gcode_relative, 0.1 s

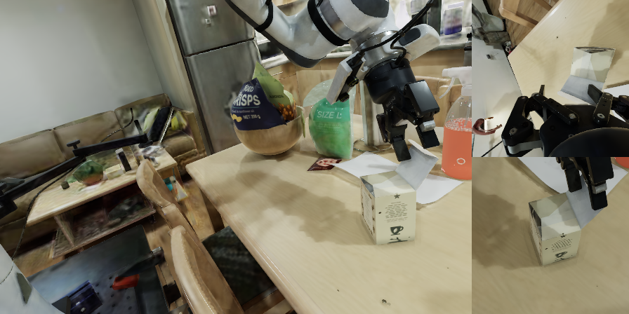R 656 -133 168, -28 -53 -80, 38 70 -60, 88. Camera 229 -387 416, 35 85 -39, 86 -46 -23

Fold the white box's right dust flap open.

G91 G1 X1.2 Y-0.7 Z-2.2 A0.8 B-0.4 C0.0 S88.2
